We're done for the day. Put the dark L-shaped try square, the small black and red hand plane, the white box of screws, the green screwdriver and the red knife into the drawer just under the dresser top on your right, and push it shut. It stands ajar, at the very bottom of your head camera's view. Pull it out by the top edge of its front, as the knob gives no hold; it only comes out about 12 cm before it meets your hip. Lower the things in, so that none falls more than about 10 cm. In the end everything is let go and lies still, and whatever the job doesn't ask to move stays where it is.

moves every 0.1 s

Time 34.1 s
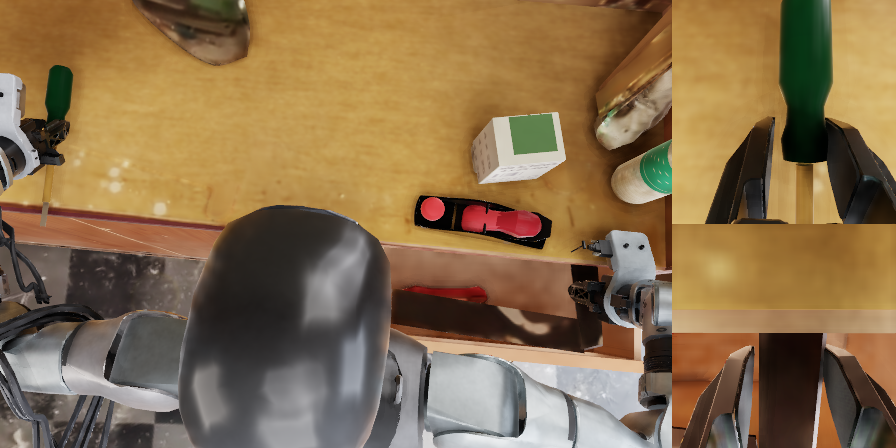C581 R589689253496598518599507486034e572620216 L403664311505577564600501491028e412626241

R505510509519498498490
R506509512520498497490
R506509509520498496490
R506508508518498495490
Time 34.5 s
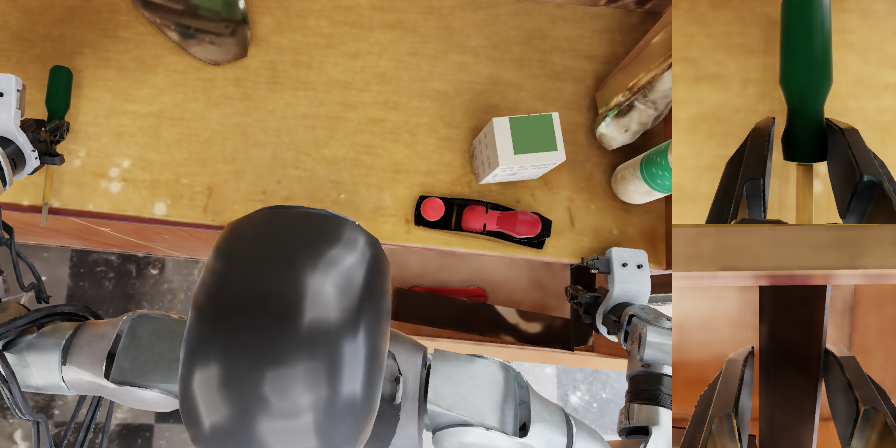C581 R590694255498592539599507487034e569625209 L403664311505577564600501491028e412626241

R504504507513497496490
R504503507510497496490
R502504505509498496490
R501506502509498497490
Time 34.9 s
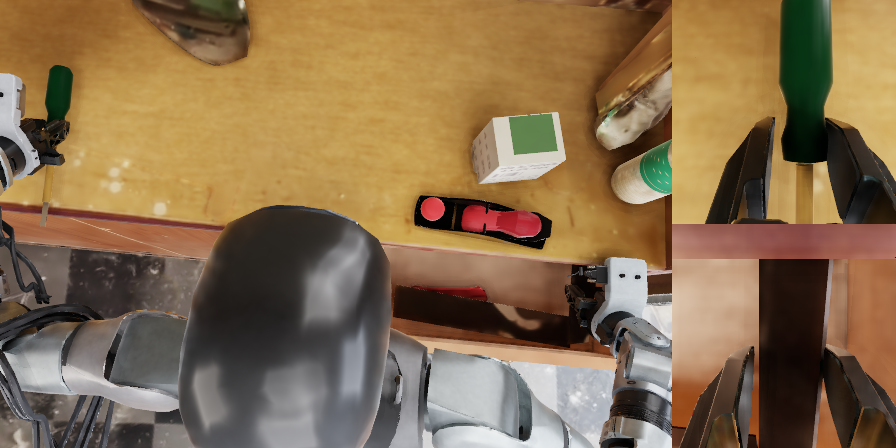C581 R592696256502586550599505488034e566629205 L403664311505577564600501491028e412626241

R501505503508498497490
R501502503505498497490
R499503503505498497490
R500503503507498497490
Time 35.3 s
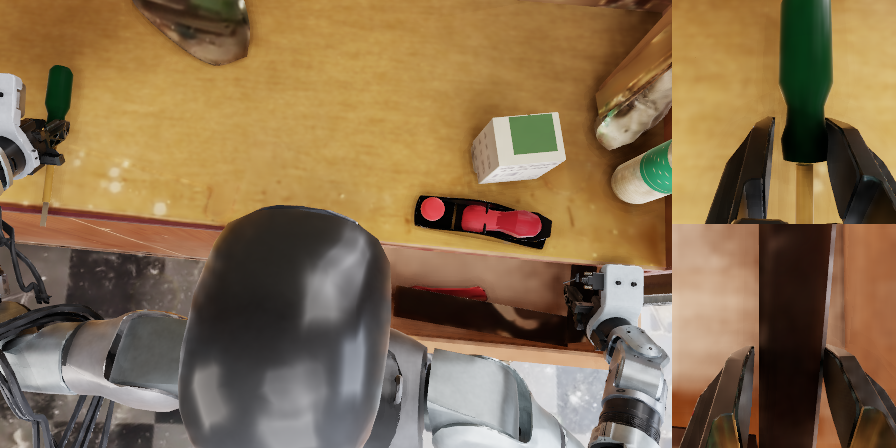C581 R592698256505583556599502489034e564631204 L403664311505577564600501491028e412626241

R500503502506498497490
R500500503503498498515
R498499505502498499515
R498499504501498500512
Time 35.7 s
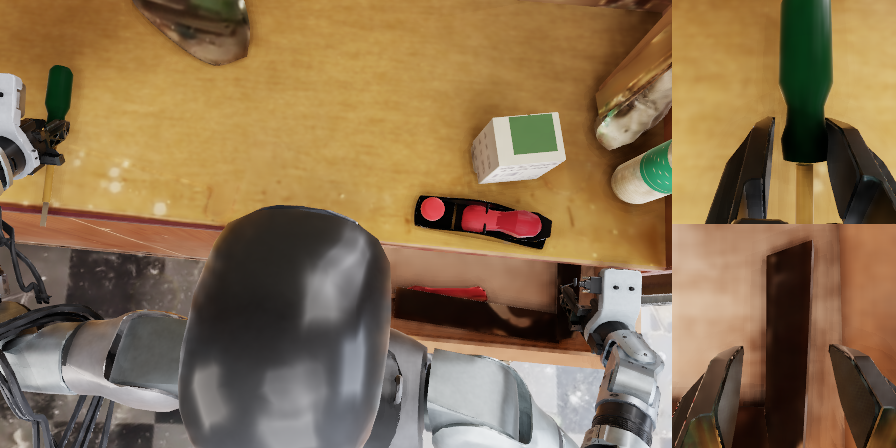C581 R593699256506581559599500489047e563632203 L403664311505577564600501491028e412626241

R498500502
R498500501
hold
hold
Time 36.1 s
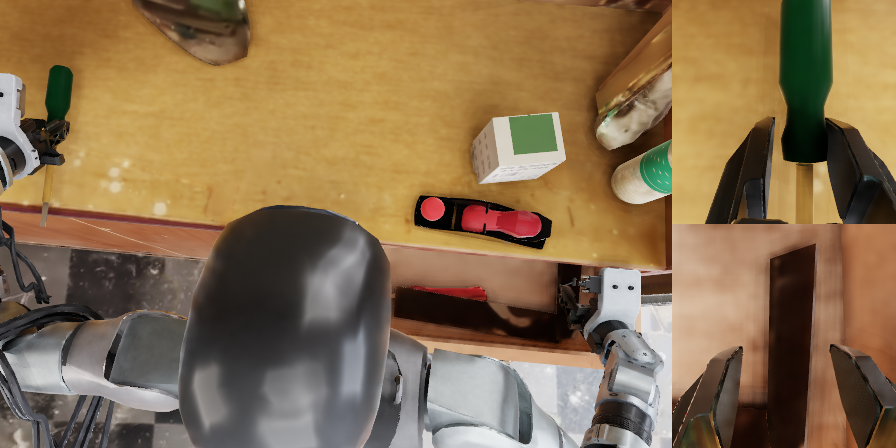C581 R592699257505580559599501490047e563632203 L403664311505577564600501491028e412626241

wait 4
R497488499 L514495499501505499490
R493477497499498500500 L528491498501509498490
R493467497500497501500 L540490498502512497490
R494464500502495501500 L543493497502513497490
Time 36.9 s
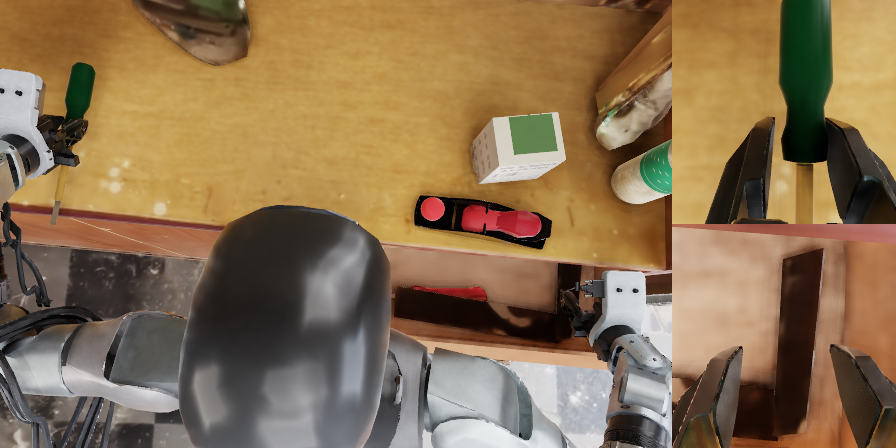C581 R590693254503582557600500494047e564627200 L410661310511576564598500483028e412626240

R495463501502495502500 L543495496502513496490
R497473502502497502500 L530497497501509497490
R499472503502495501506 L531498497501509497490
R501469500502493501506 L535498497502510497490
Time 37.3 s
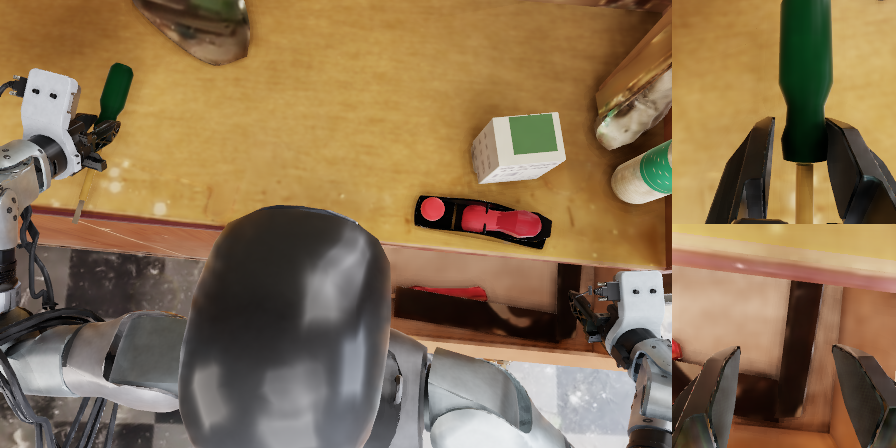C581 R589681254497582557600502502051e564618198 L424659310523573564595498468028e412627240

R502463499502491501500 L543499496501513496490
R502472502503494501500 L531501496500509497490
R502472505503494500500 L532501496500509497490
R502469505502492500500 L536501496500510497490
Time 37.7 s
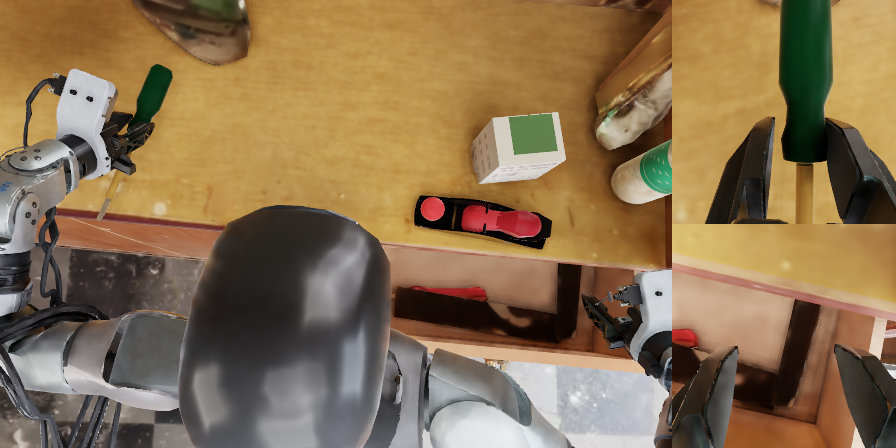C581 R589671254490581557599503513052e564612197 L436658309533571562590496457028e412629241

R503464505502490499500 L544501495500513496490
R504472505503494499500 L531503494499509497490
R505478504503496499500 L531503493499510497490
R504480503502497500500 L536501493500511497490
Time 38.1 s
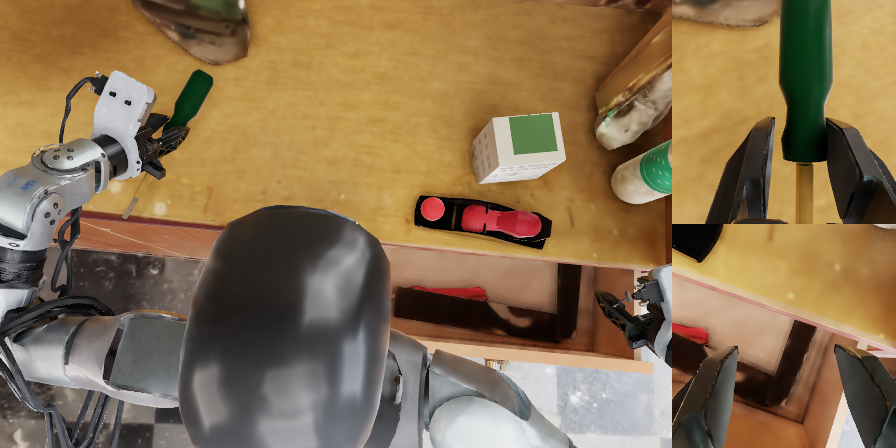C581 R588663255484581557597502523052e565608198 L448658308543570558584494445028e413630244

R504479503502496500500 L544500492500513496490
R504484502 L532502493499509497490e504507511
R504491501 L531503491499510498490e504508511
R504496500 L534503489499511498490
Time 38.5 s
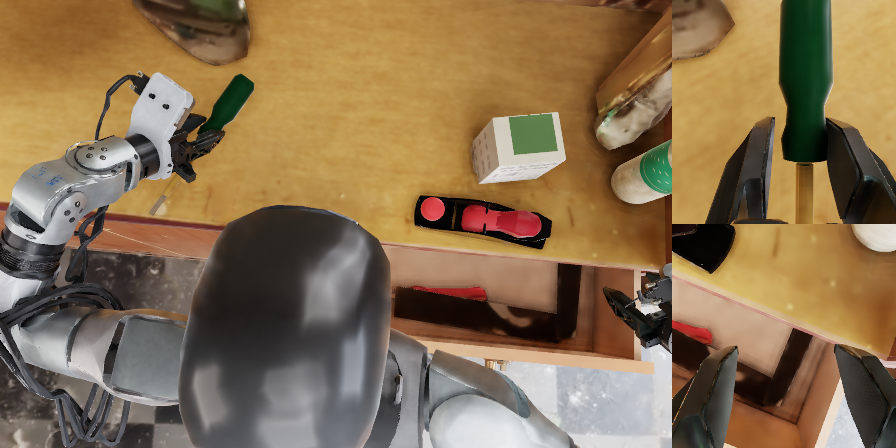C581 R588659256482580557596502527052e565607199 L460657306552567553576493435028e414631249

R504497499 L542502487500514498490
R504497499 L531503489499510498490
R503497499 L531503487499510498490
R503498499 L535502486500511498490
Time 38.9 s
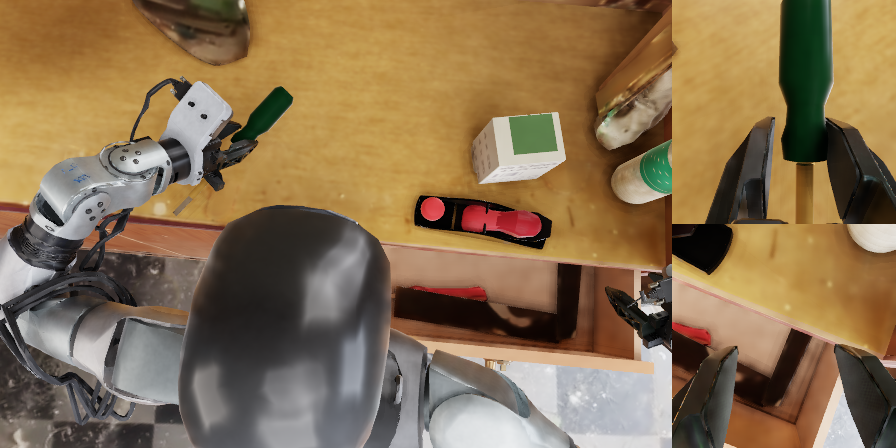C581 R589658256482580558596502527052e565607199 L471657303559566547566493426028e416633253

R502499499 L542500483501514497490
L530503486500510498490
L530503484500510499490
L534501483501511499490
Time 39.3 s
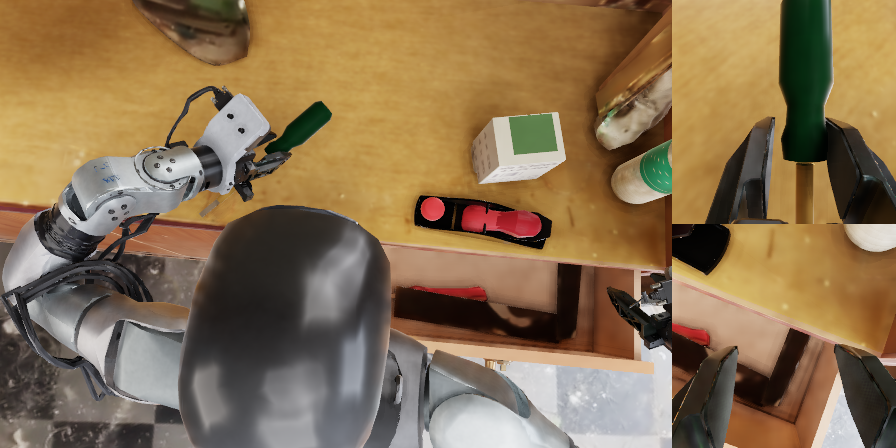C581 R589658256483580558597502526052e565607199 L482656299566563541556495418028e419635258

L541499479501514499490
L528503483500510500490
L528504481500511500490
L531502480502512500490
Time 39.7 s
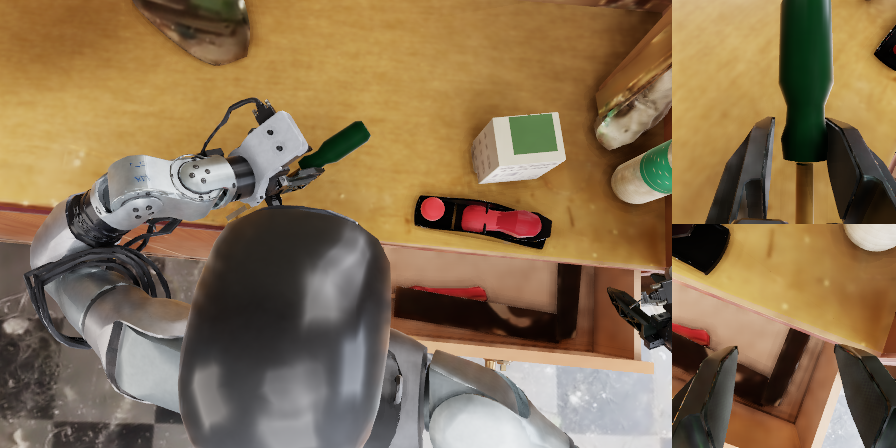C581 R589658256483580558597502526052e565607199 L493655294571561534545497411028e424638265

L539499476503515499490
L527502481501510500490
L526503479502510500490
L529501477503512500490
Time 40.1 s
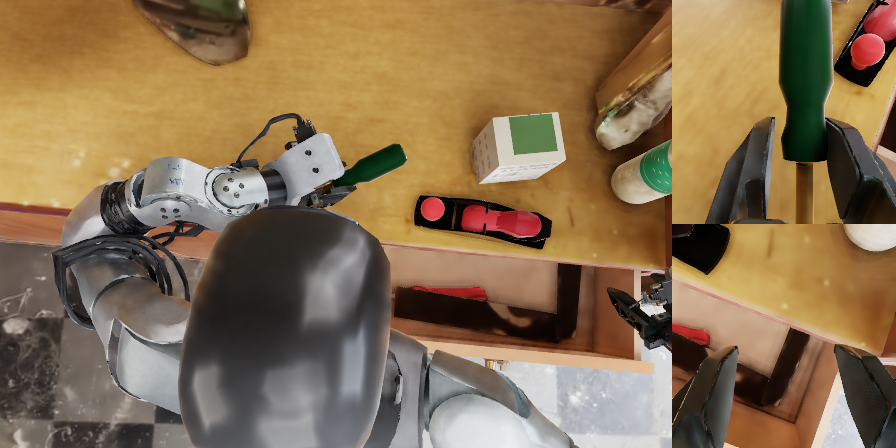C581 R589658256483580558597502526052e565607199 L503655288576559527533500406028e431640270

L537498472504515499490
L525500480503510500490
L524503479503510500490
L528502477504511500490
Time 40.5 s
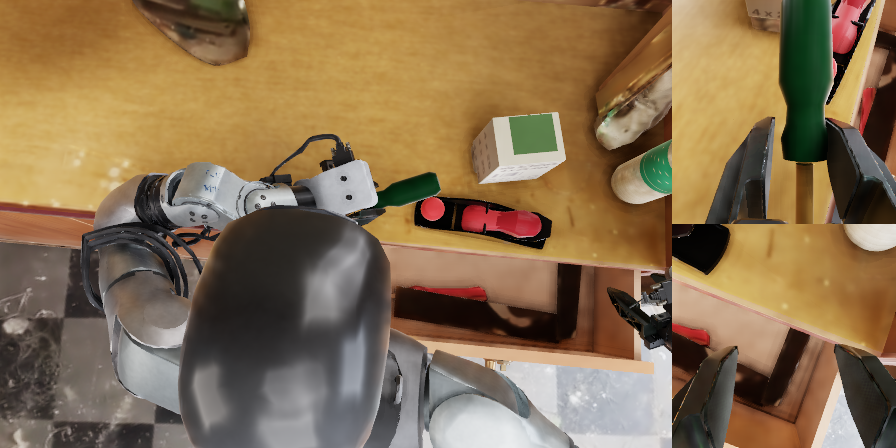C581 R589658256483580558597502526052e565607199 L513654280580557519521504402028e439642274

L536499473506514498490
L524502482504510500490
L524504483504509500490
L529503480505510499490
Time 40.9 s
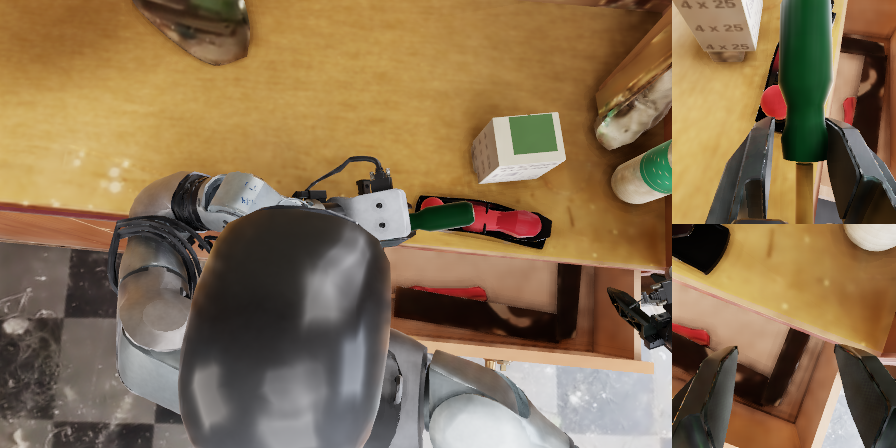C581 R589658256483580558597502526052e565607199 L521655275582556514511508401028e448644277

L536502473505513498490
L525503482504509499490
L525505482504508499490
L529506478504509498490
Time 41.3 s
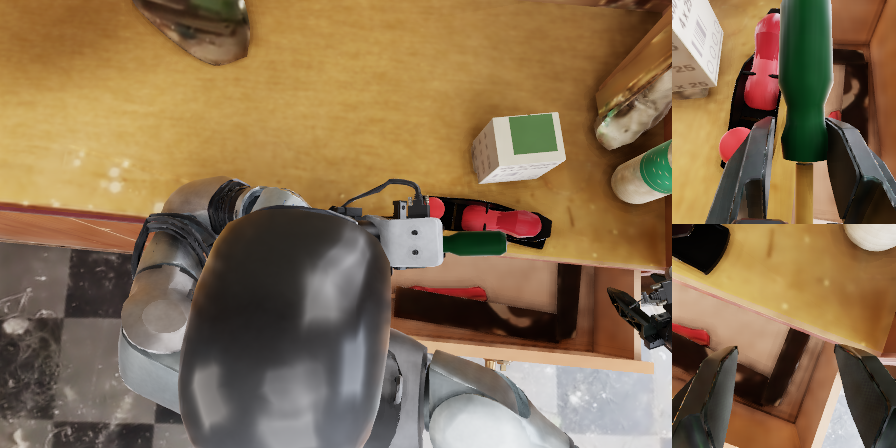C581 R589658256483580558597502526052e565607199 L532656267585553505498513401028e458645277

L535505473505511497490
L525505481504508498490
L525508481504507498490
L528511478504507497490
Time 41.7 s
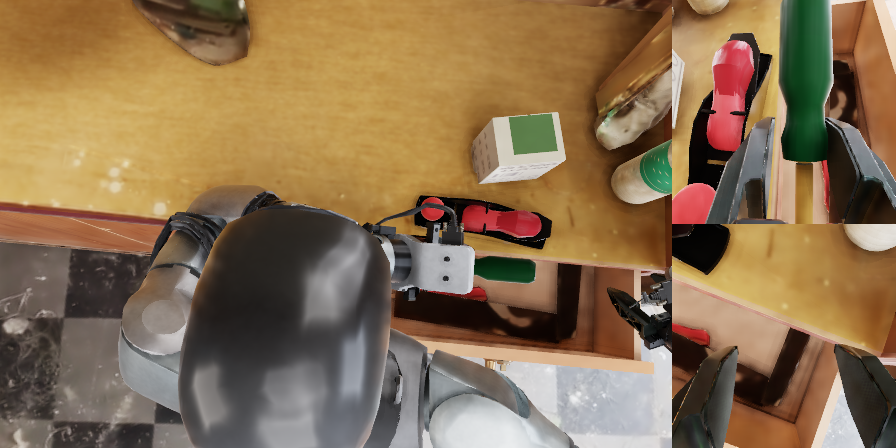C581 R589658256483580558597502526052e565607199 L541659260586551500490517402028e465646275

L533513473504508496490
L524510481503506497490
L520516482503506498490
L519523481503507499490
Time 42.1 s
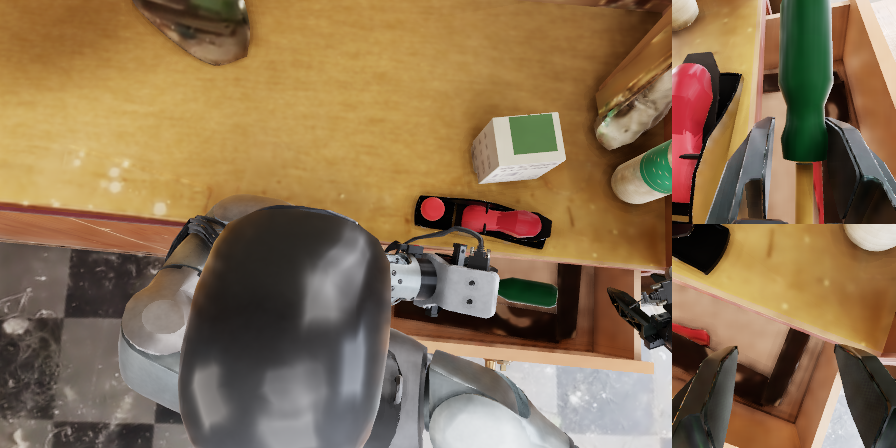C581 R589658256483580558597502526052e565607199 L548664256587550497485520403028e470647273

L522528476503508499490
L516519482503506499490
L508522485503508500490
L503529487503509501490
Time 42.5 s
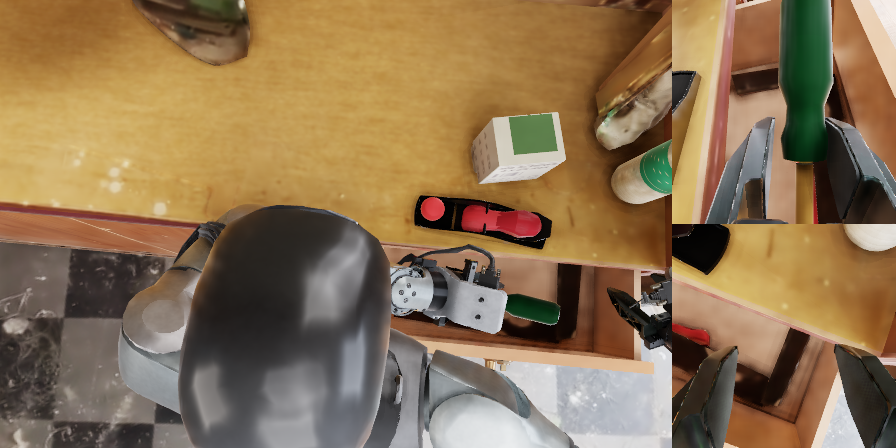C581 R589658256483580558597502526052e565607199 L553673251586551493479522405028e473649271

L503535486503511502490
L503524489503508501490
L500520490502508501490
L499517489502508501490
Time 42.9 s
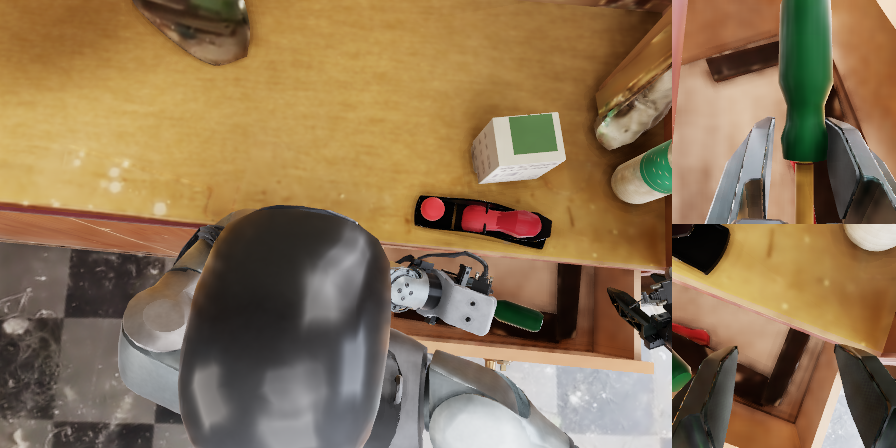C581 R589658256483580558597502526052e565607199 L552686250583555487469524408028e472650269

L498518491502507501490
L498516492502506501490
L500510492501506500490
L500507493501505500490
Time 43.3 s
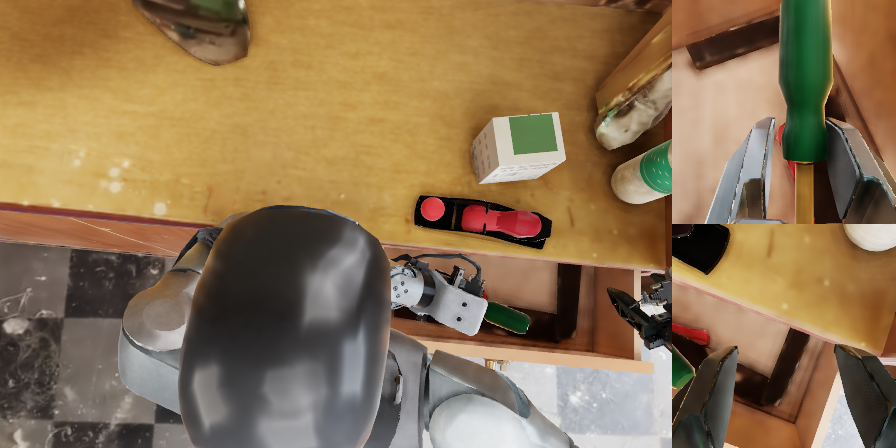C581 R589658256483580558597502526052e565607199 L550692250580557484465524410028e472651268

L500505493501505500490
L500504492501504500490
L500504492501504500490
L501504492501504500490
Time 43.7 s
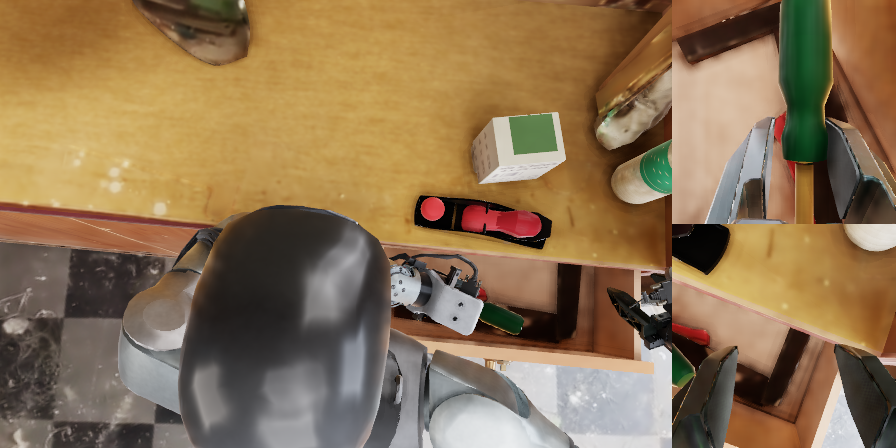C581 R589658256483580558597502526052e565607199 L549695250579559483462525411028e472651268

L501504493501504500490
L501503493500504500490
L502500491500504499490
L503498491500503499518
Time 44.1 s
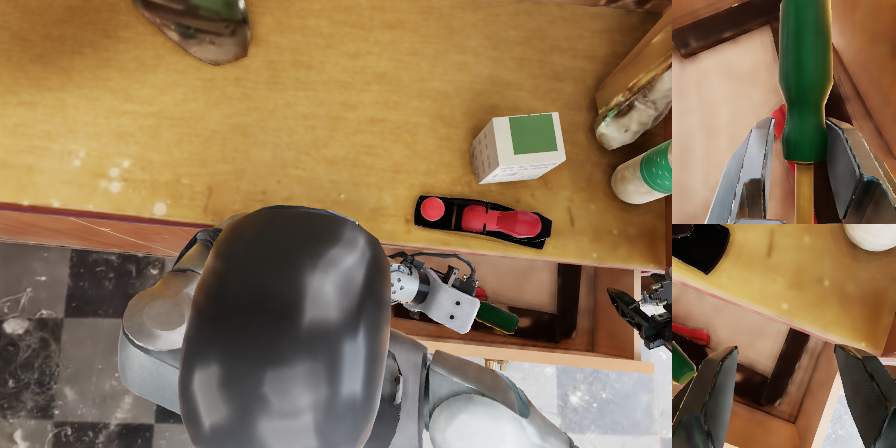C581 R589658256483580558597502526053e565607199 L548697250578560482461525411029e472651268

L503497492500503498518
L503497492500503498514
L503498492
L502499493
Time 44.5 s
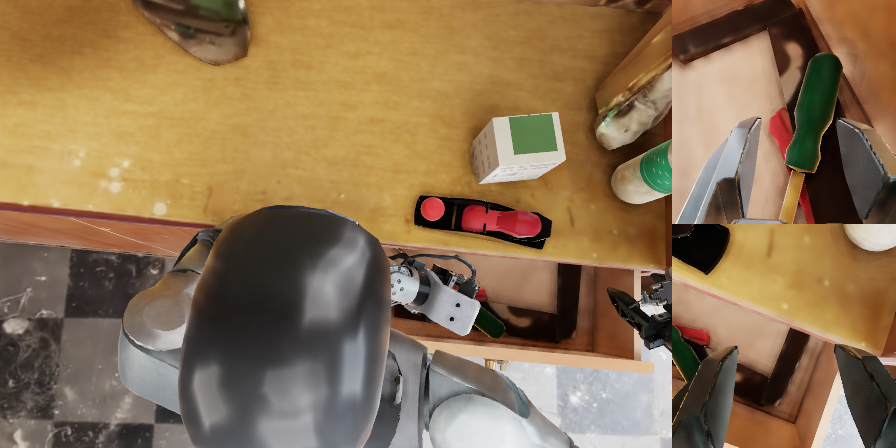C581 R589658256483580558597502526053e565607199 L549696249579559481460525412044e472651268

L502499495
L501499496
L501499497
L501499498
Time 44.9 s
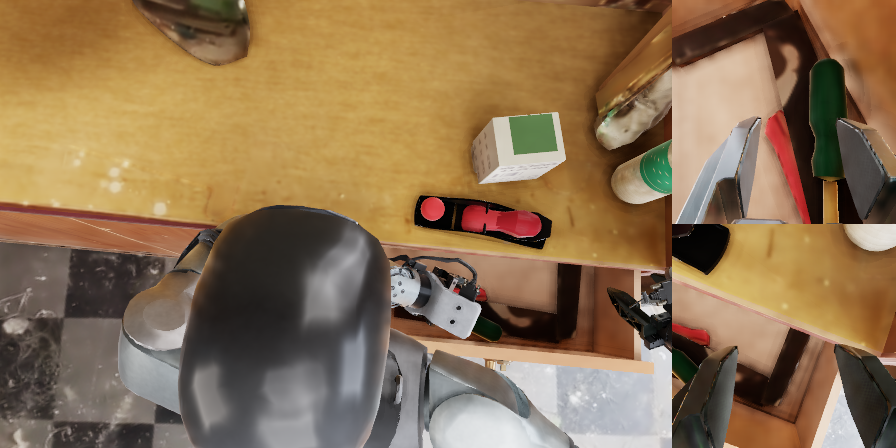C581 R589658256483580558597502526053e565607199 L549696248579559480459525412044e472651268

hold
hold
hold
hold
L498488499497498497500
